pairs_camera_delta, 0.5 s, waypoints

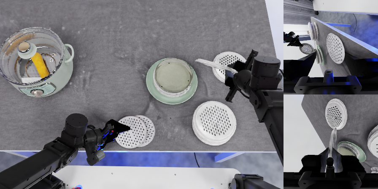R 288 -87 803, -17 -44 88, -35 86 36, 10. L -70 134 851, 84 -5 54, -46 45 76, 87. Camera 884, -2 -37 -93

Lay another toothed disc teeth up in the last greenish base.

R: position x=+0 y=+0 z=+0 rotation rx=+0.1 ry=-0.1 rz=-0.3 grip=-10 | L: position x=+0 y=-1 z=-2 rotation rx=-0.3 ry=-0.5 rz=-0.2 grip=-40
